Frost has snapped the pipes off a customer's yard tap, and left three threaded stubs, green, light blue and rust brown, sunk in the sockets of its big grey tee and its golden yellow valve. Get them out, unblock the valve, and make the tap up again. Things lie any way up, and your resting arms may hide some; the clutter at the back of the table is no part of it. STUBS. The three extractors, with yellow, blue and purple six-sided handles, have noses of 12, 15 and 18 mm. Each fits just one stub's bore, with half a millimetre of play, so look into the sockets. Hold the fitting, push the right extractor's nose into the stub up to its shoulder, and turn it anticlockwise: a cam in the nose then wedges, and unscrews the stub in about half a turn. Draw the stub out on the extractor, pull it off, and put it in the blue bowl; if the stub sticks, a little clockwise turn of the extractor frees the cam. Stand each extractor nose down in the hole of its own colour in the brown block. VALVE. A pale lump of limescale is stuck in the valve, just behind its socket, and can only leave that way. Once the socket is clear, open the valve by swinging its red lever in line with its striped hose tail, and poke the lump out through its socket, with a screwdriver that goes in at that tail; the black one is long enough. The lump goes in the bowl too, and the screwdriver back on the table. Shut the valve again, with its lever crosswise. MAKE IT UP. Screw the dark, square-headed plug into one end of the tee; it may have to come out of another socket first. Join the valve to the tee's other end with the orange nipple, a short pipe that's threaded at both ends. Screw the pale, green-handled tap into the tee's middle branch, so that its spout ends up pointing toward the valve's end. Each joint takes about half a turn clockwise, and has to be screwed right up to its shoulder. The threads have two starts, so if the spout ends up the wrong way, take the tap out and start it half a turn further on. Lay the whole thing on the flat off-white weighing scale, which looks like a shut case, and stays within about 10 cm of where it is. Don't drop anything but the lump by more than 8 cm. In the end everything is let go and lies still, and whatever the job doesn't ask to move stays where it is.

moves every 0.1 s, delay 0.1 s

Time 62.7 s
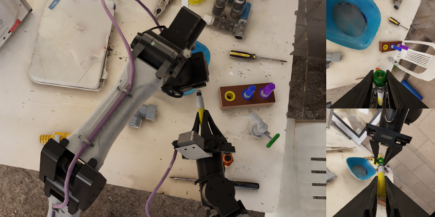C576 R521699299491503599576435509013 L519700316543590504589457513026

R503528529486502484490 L494492519506496500490
R506532528483501482490 L494491521507496500490
R508534530481501481490 L494490524508495500490
R507527526484501484490 L496490522507496500490
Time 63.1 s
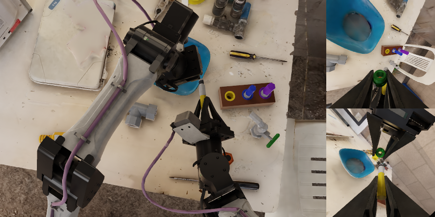C576 R524704310498517599566426514013 L516700321541591509589458515026

R510528527482501483490 L494489526508495500490
R514531527480500482490 L492488527508495500490
R521530533477501480490 L489488529509494500490
R528529534476501479490 L487488531509493501490
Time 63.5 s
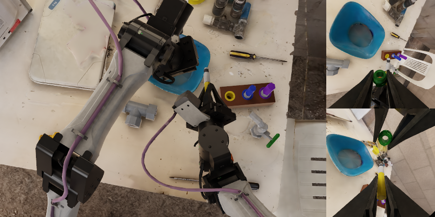C576 R527707318503528596558421521013 L513698326541590514589457517026

R530528529473500479490 L486490531509493502490
R532528526471499480490 L487491531509493502490
R523527515475498484490 L491493523507495501490
R523525512474496485490 L492497522506495502490
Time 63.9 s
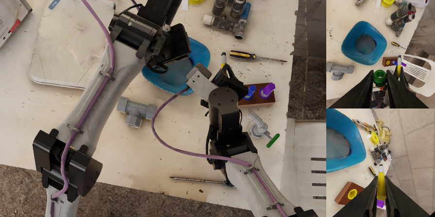C576 R538708329514543589546417532013 L508697333537590521589458521026

R525524510471495485490 L492499524506495503490
R525519512469493486490 L492504525506495503490
R525516508469492487490 L491508524505495504490
R519521498466489489490 L492512521504495505490
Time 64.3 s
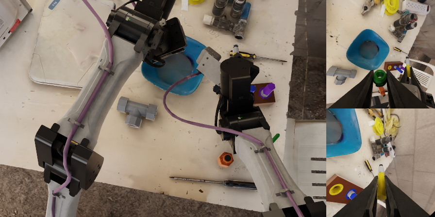C576 R546708336519557580536420548013 L505699338534591524589461523026

R512527491464487490490 L495514521503496505490
R505531485463485493490 L497515520503497505490
R501532479464484494490 L497515518503497505490
R497533474464484496490 L496515515503497505490
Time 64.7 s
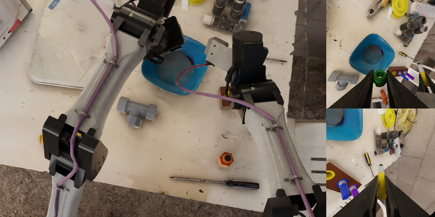C576 R550708339519573566524432569013 L504707342527593524591467526026

R495533470464484498490 L497514515503497505490
R493531467464483499490 L499515515503498505490
R493530463464483500490 L500518514502498505490
R492527459464484502490 L502519511502499505490
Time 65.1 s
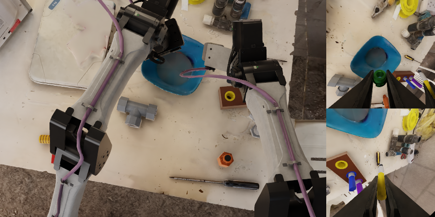C576 R548713336514587547512451586013 L502714344522595523592472528026

R492524458465485503490 L504517509502500505490
R494521462471488503490 L506510508503500504490
R495519463473489503490 L507508507503500503490
R496517464476491503490 L509505506503501503490
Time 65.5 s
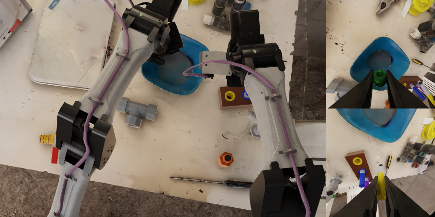C576 R546716330509595528502471596013 L501721345517596520593478529026

R497515468478492503490 L510504505503501502490
R497514470479493503490 L509504505503501502490
R498513472480494503490 L507505503502501502490
R498512472481494504490 L507505503502501503490
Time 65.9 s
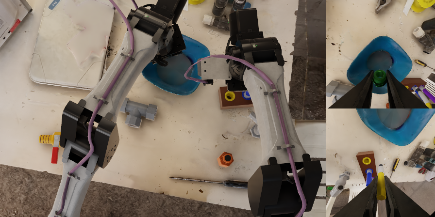C576 R545717326506598517496483598013 L502724345515597520594480529026

R498512471481494504490 L508506503502501503490
R498511473482495504490 L508504503503501502490
R499510477485497503490 L507500502503501502490
R500510479487498503490 L506497503503501501490
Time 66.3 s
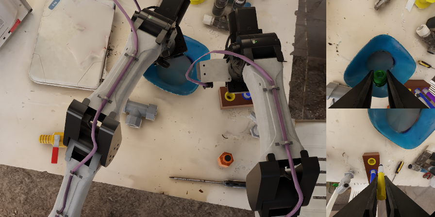C576 R544717324505599511493489599013 L503726345513597519594482528026

R501510480488498503490 L504498503
R500509482489498503490 L505498503
R501509482489498502490 L504498503
R501509484490498502490 L504498503
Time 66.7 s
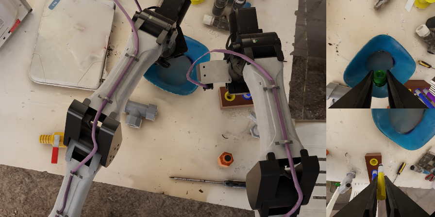C576 R544718322504600508492493599013 L503726345513597520594482528026

R500506487492499501490 L504498503
R500502491495499501490 L503498503
R500499495 L501498503
R500498498
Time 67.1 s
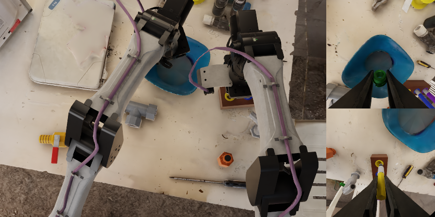C576 R544720319502600500491500600013 L504725345512597521595482527026

hold
hold
hold
hold
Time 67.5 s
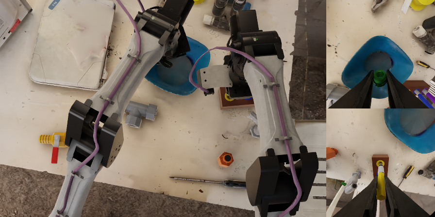C576 R544720319502600500491501600013 L504725346513597522595482527026

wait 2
R502501500 L502507499
R504503500 L504514499
R504503499501501499490 L505524499
R504504499 L505530496
R502503498 L505530496498501501490
R502499499 L503521497
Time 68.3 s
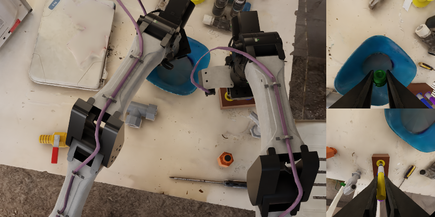C576 R545721318502600499491501600013 L506730346513597522595481526026

R502498499 L502517498
R502498499 L500516497
R502497499 L500516496
R501496499 L500515496
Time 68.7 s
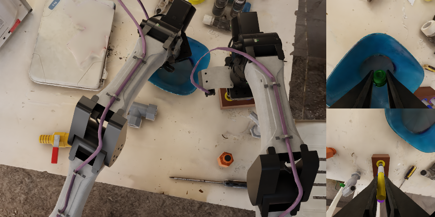C576 R545722318502600499491501600013 L506735346513597522595481526026

R501494500 L500515496
R501493501 L500514495
R501494501 L499514495
R501497500 L499514495
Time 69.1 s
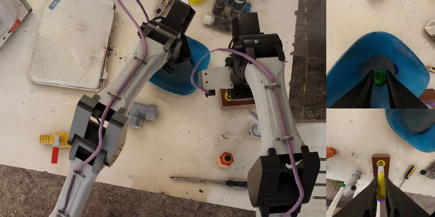C576 R545721318502600500491500600013 L506737346513597522595481526026

L500512495
L499512494
L499509494
L499508494
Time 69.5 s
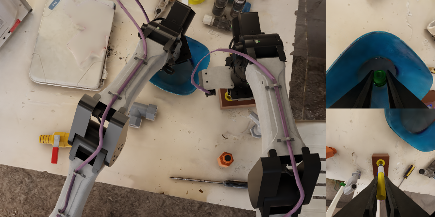C576 R545721318502600501491500600013 L506738347513596523595481526026

L499508494
L499508494
L499507494
L499505496
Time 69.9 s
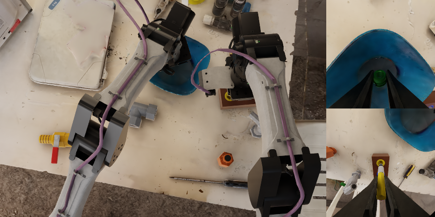C576 R545721318502600501491500600013 L506739346513597522595482526026

L500502498
hold
hold
R500502500 L500499500501499499516
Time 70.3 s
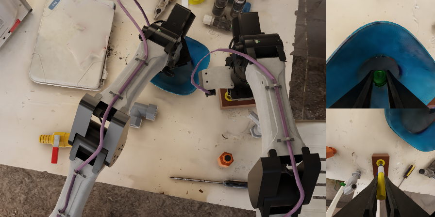C576 R545721318502600501491500600013 L506740345512597521595482526026

R500504500 L500499500501499499516
R500506501 L500499500500500500512
R500507501501500500490 L500494502
R500507503 L501486502
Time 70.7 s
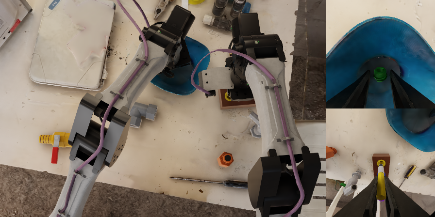C576 R545722318502600500491500600013 L506742345512597521595482526040

R500507503 L501477502
R500504505 L500464502
R500504505 L499457499
R500504503 L498458497
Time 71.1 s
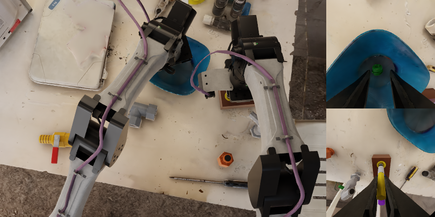C576 R545724318502600500491500600013 L507735346513597522595481525040

R500506503 L494461492497503503500
R500509502 L490465487495507505500
R501512502 L485479484494514507500
R500513503 L481494481493520510500
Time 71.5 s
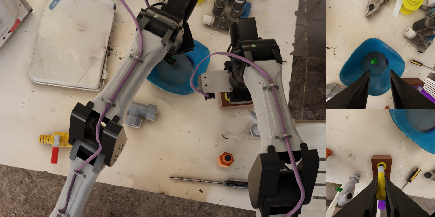C576 R545727318503600500492501600013 L507720347514596524595480522040

R500510503 L479505480493525511500
R500507502 L479503483495528510500
R500504502 L478499486497528509500
R500501502 L479489490500528507500
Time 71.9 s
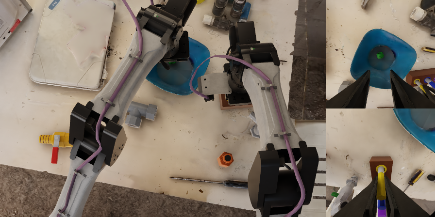C576 R545730318503600500492500600013 L503723341509599514600491501040

R500500502 L481480492502529505500
L482476492503529504500
L482478492503530504500
L481482491503530504500
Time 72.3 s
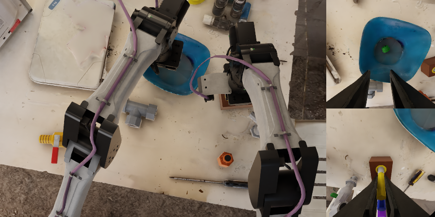C576 R545730318502600501492500600013 L498723338506599510597497475040

L482484492503530503500
L483485493503529503500
L484484494503529502500
L484484493503530502500
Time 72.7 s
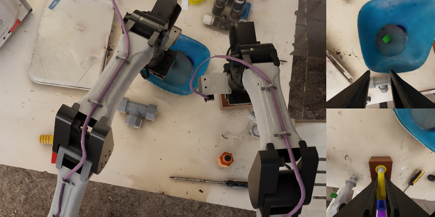C576 R546731318502600501492499600013 L493723334504600507584501446040

L483485491502530502500
L482485490502530502500
L483486490502530502500
L484486490501529501500
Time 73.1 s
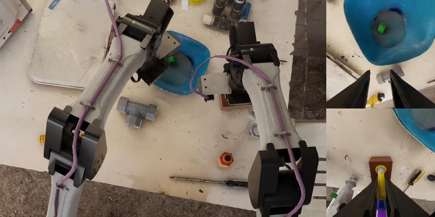C576 R546731318502600501492499600013 L489722330502600505569502427040

L485487489501529501500
L484488488501530501500
L483488486500531501500
L484488486500531500500
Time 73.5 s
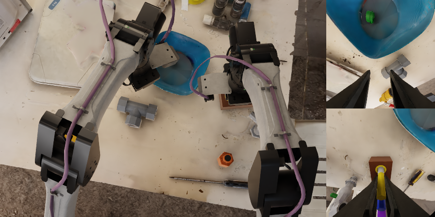C576 R546731318502600501492499600013 L484722326501600503546502411040

L484488486500530500500
L485490485500529500500
L485490485500529500500
L485491484500530499500
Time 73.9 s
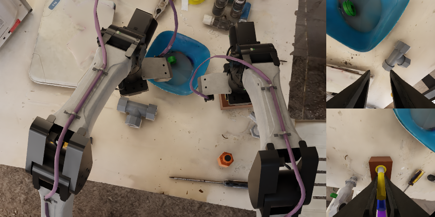C576 R546731318502600501492499600013 L480722321498600501520501402040

L485491484500530499500
L485492483499530499500
L488497487500526498500
L491502490500520498500
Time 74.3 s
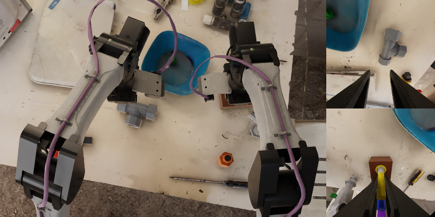C576 R545731318502600501492499600013 L475723316497600499492498400040

L493505493500515498500
L496502496501511498500
L497499498501507497500
L497499499501504497500
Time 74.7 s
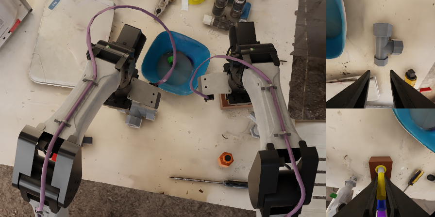C576 R545731318502600501492499600013 L473726314496600497478497403040

L498499499501502497500
L498501498501502497500
L498502497
L498499497
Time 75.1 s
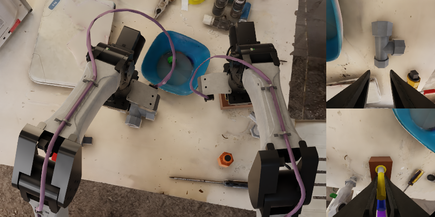C576 R545731318502600501492499600013 L473729314497600498475497403040

L499495498
L499493499
L499493498
L499493498
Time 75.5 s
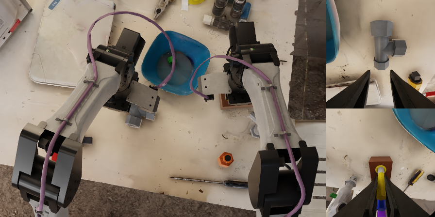C576 R545731318502600501492499600013 L473730314497600499474498403040

L498493497
L499493497
L500494497
L502497497
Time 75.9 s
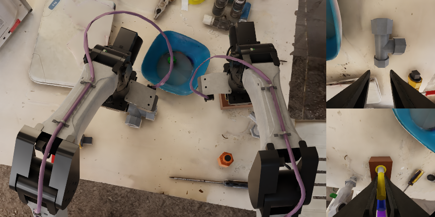C576 R545731318502600501492499600013 L472728314498600500474499403040

L501500497
L500501497
L500501498
hold
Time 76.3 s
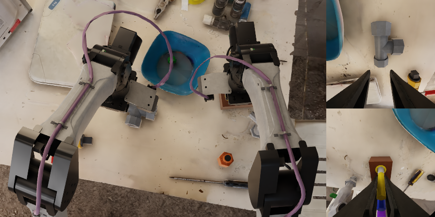C576 R545731318502600501492499600013 L473728314499600499474499403040

hold
hold
hold
R500499500500500500516 L499509500500500501519
R500499500500500500516 L499517500500499501519
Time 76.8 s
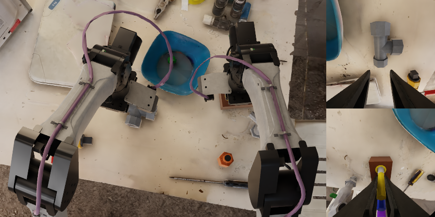C576 R545731318502600501492499600013 L473728313499600499474498403044

R500499500500500500514 L499525501501499500510
L500529504
R500494499 L501531506
R500488499 L502532508
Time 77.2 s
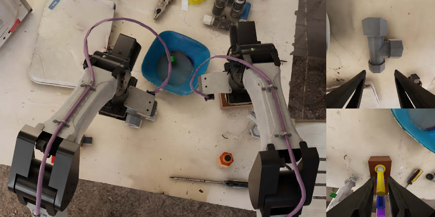C576 R546730318502600502492498600027 L472733311499600498474497403058

R501477499 L502529508
R504468499 L502524507
R517469500 L502517506
R530475499497500500500 L501512505
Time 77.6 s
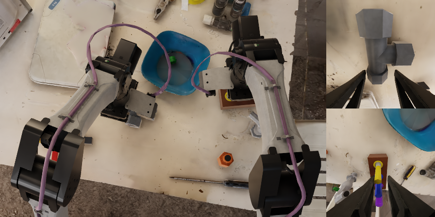C576 R547722321502600505492496600027 L472739312500600499474499403058

R531485496495500500500 L501511504
R531495494494499500500 L500511502
R525505493493498501500 L500511502
R522511494492497501500 L500511501
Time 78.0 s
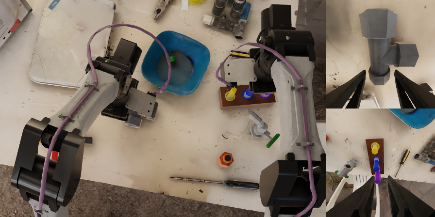C576 R558714321503600507495493600027 L472739313500600500474500403058

R518513496493497501500 L500509501
R513515497493497501500 L500505501
R508516496493498502500
R506515497494498502500
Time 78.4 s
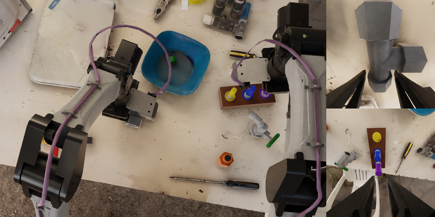C576 R564713321503600505493495600027 L473742313499600499474499403058

R505515497494498502500
R505515497494499502500
R506515497494499502500
R506516497494499502500
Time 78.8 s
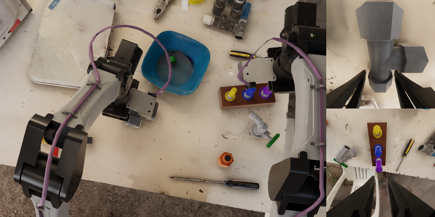C576 R567712321503600505493495600027 L473742313500600500474499403058

R505516497494499502500
R501516497494499502500
R499516497494499502500
R497516497495499502500
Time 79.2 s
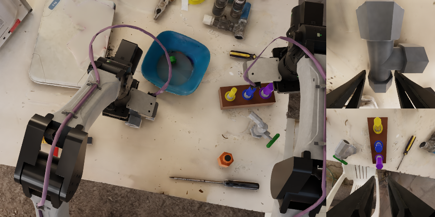C576 R570712321503600505493496600027 L473742313500600499475499403058

R496516498495499502500
R496517498495499502500
R497517498495499502500
R497515498495499502500
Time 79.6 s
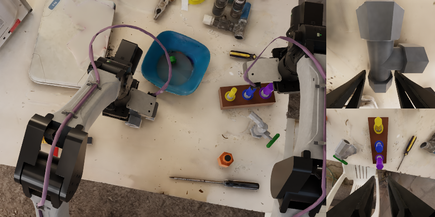C576 R570713321503600504492497600027 L473742313500600499475499403058

R497510498496500502500
R497503499
R498497500
R499497500
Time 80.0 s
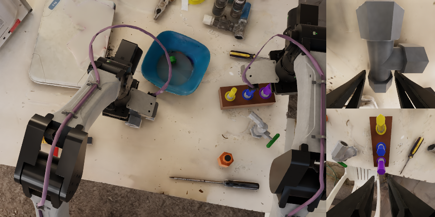C576 R569717320501600499492501600027 L473742313500600499475499403058

hold
hold
hold
R500501500501506500514 L500500500500500500460
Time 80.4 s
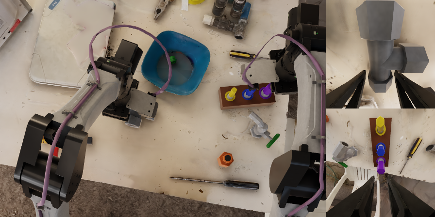C576 R569717320501600499492501600027 L472742313499600499475499403058

R500502500501512500514 L500500500500500500460
R499504500501519500508 L500500500500500500460
R500503501501524500500 L500500500500501500461
R500502502502528500500 L500500500500501500461
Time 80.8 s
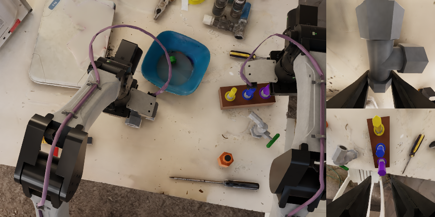C576 R569718320501600498502502600041 L472742313499600499475499403040

R500502502503530500500
R499505502502530500500
R499505503503530499500
R500506505505523499500
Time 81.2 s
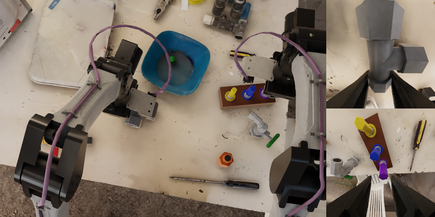C576 R569721319500600496528503596041 L472742313499600499475499403040

R501511504504517499500
R501506505505511499500
R501501509506506499500
R501500508506504499500
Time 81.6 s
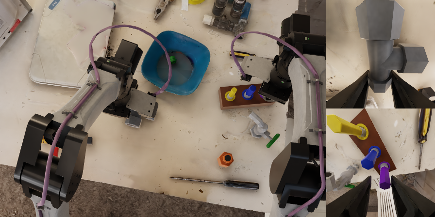C576 R568727318500600495544504590041 L472742313499600499475499403040

R501500507506502499500
R501502504505502499500
R501500505505501499500
R501498506506501499500
